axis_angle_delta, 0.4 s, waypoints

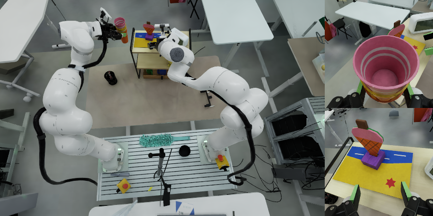R 611 -18 387, 80 24 -56, 21 -97 -12, 80. L 653 189 454, 45 -74 -49, -85 -52 0, 61. Camera -149 -4 1176, 35 -2 -93, -9 -100 -2

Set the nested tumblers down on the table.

right position: 2.7 5.4 0.3; rotation: -0.23 -0.26 -0.94 28.1; gripper: 8.0
left position: -5.3 2.7 -13.0; rotation: -0.10 -0.08 -0.99 5.4; gripper: 2.1
